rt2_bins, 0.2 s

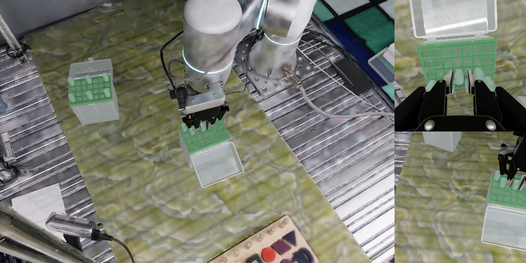R 377 170 153, 0 1 -100, 98 -19 0, 22. Camera 615 528 1008, -23 -37 -90, -88 48 2

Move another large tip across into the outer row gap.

0 127 127 128 128 128 128 255
